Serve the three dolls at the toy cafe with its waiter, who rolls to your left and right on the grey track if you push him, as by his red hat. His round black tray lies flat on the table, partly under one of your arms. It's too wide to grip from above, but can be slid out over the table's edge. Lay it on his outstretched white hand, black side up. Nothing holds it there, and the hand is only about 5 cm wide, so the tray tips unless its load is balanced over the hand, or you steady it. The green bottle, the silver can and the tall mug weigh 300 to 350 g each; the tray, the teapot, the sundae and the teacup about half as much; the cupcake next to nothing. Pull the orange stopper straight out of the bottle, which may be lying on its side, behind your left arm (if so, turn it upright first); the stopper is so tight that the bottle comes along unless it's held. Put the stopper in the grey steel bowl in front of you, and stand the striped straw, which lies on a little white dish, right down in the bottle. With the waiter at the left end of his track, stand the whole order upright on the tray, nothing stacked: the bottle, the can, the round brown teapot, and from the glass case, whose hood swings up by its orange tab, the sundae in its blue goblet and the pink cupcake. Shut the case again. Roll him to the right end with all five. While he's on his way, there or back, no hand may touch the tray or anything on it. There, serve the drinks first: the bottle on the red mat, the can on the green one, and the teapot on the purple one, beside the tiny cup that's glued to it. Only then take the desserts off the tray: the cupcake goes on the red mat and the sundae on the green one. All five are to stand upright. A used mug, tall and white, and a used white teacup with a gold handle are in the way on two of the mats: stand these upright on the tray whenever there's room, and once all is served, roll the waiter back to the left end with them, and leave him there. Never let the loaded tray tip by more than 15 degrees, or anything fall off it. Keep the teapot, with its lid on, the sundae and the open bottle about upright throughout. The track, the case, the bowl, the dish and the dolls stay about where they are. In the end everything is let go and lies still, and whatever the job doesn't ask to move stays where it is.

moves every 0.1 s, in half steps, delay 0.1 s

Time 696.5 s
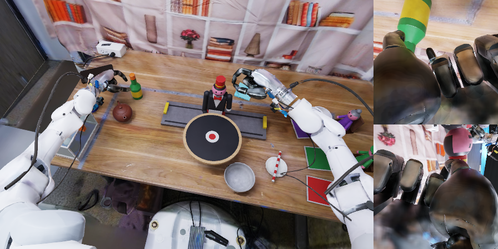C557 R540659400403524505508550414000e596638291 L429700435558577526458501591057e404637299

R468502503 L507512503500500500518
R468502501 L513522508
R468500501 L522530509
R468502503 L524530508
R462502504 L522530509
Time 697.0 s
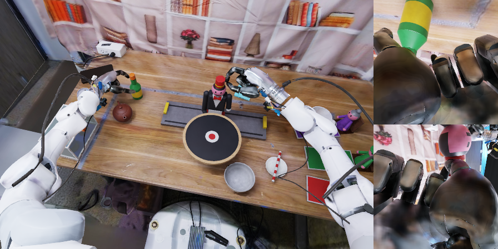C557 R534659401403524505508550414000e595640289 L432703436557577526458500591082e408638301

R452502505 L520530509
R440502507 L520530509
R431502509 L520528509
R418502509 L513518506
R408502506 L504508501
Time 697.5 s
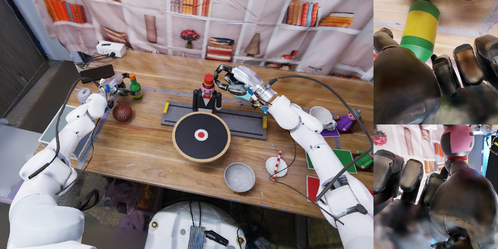C557 R524659404403524506507550414000e592642290 L436709438558577526458500591082e415640306

R403500503
R403502503
R411502502
R417502501
R431502499
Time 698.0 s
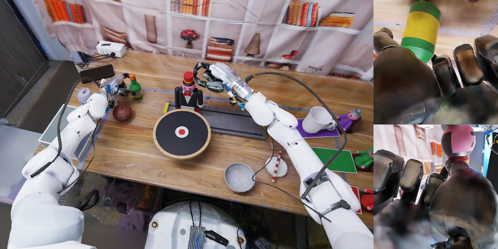C557 R504659408403523507506550414000e583643293 L437710439558577526458501591082e416640307

R441502497
R451502496
R455502495
R459502494
R459502494
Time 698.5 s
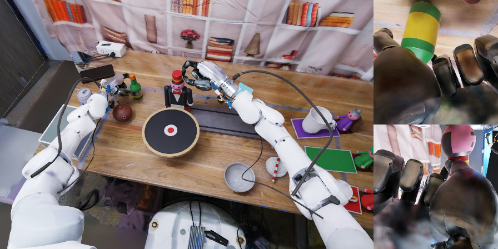C557 R495659410403523507506550414000e578643295 L437710439558577526458501591082e416640307

R468502491
R478502489
R480502487
R480502487
R480502487
R480502487
R480502487
R480502487
R480502487
R480502487
R480502487
R480502487
R480502487
R480502487500496500540 L500500500502500500460
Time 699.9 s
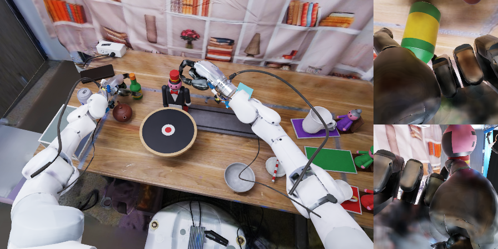C557 R492659410403523507506550414000e576642296 L437710439558577526458501591082e416640307

R480502487500496500540 L500500500502500500460
R472506478500492498538 L502502500500500500460
R467510473500490498519 L502502500500500500460
R500500500500500500508 L500500500500500500460
R500500500 L500500500500500500460
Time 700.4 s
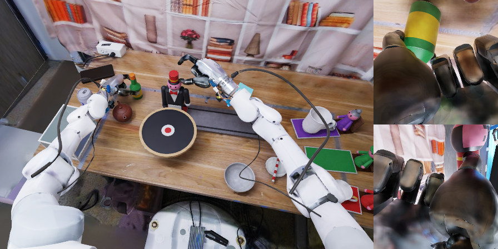C557 R494658413403522510503550414052e576642296 L437710439558577527458500591050e416640307

R495502497
R495502497
R495502497
R495502497
R495502497 L499478496
R495502497 L498454490
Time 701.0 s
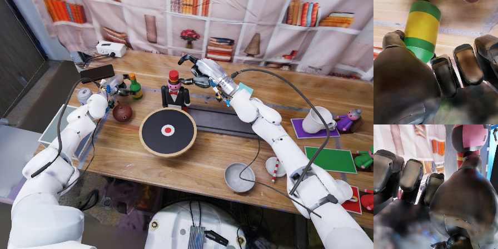C557 R494658413403522510502550414052e576642296 L437710439557577527458500591050e414639305

R495502497 L497434456
R495500497 L499420427
R519494493 L501426405
R541488490 L504430396
R549460488500498500500 L502430394
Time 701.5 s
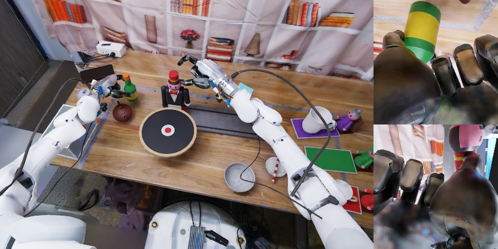C557 R494658412403523509503550413052e577643295 L435698426557577527457501590050e397636290

R543436487500500498500 L500430395
R485458458498496490500 L499440391
R436496429496492484500 L501450387
R405526408493486483500 L504468380e470436410
R402532406493486483500 L508480369e479506366
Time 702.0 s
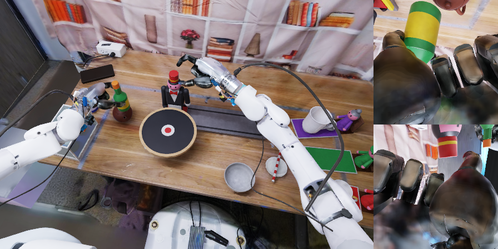C557 R491651401405531504512547412052e585648287 L432683399557577528457500590049e380611269

R405534408493488481500 L498486355e484532334
R405534408493488483500 L477490352e492520329
R402532406493486483500 L475508364
R400532406491486483500 L489520380
R401528408491488483500 L499530387500500498490
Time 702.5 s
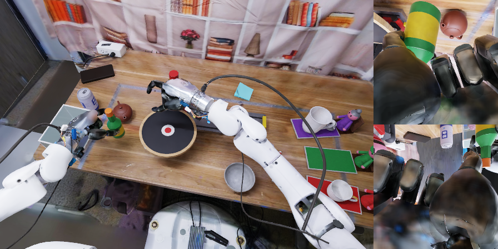C557 R467660378412546491529538412052e581654281 L431684367557578527458500591049e379614239

R399530409493488483500 L499536389
R398530407493486483500 L501560415
R398532405491486483500 L503582439
R406530414491486483500 L503578469e509534505
R412526419494488485500 L505562493e508540513
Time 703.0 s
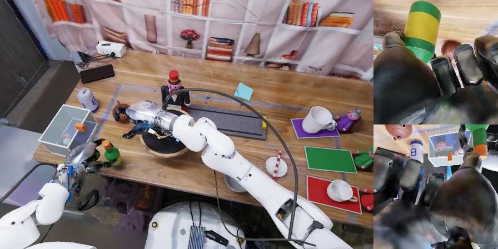C557 R443669356422559478544526414052e571656281 L430700345557578526457501590049e381613226

R441530448496492488500 L507524509
R465538467497496492500 L508500511
R491530493 L508488511
R500516500 L506488511
R503506506 L505488509
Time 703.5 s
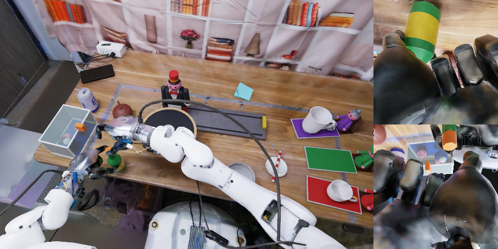C557 R431674345428564473550521416052e563657281 L430707345557578526457501590049e382618227

R503506508 L503492508
R505506505 L503494506
R505506505 L501496504
R503504506
R503502504
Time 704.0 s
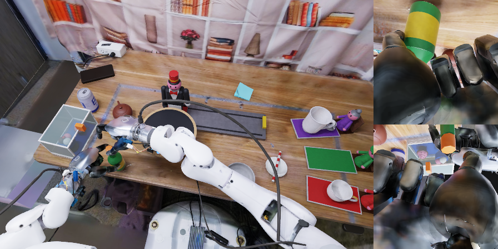C557 R431675345428564473550521416052e563657281 L430705346557577527458500591049e382618228

hold
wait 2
L500508500
L502514500500500498490
L504520497
L504520497501500496490
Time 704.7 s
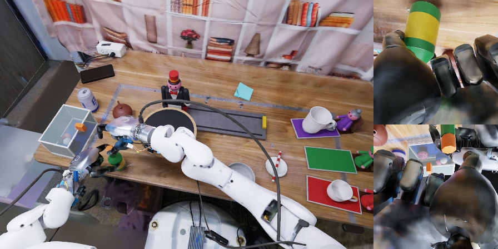C557 R432675346428564473550521416052e563657281 L430707346558577527458500591049e382619228

L502518500
L502518498
L502514498
L504508497
L502506498
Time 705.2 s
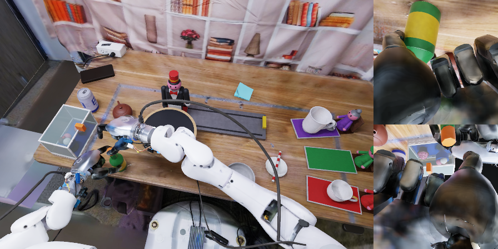C557 R432675346428564473550521416052e563657281 L431710346559576528458500591049e383622230

L499506496
L499506496
L499506496
L499506496
L499506496
L499504496
L499504496
L499504496
L499504496
L499504496
L499504496
L499504496
L500504498
L500504498
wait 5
L500506498
L500510498
L500510498
L497508496
L497508496
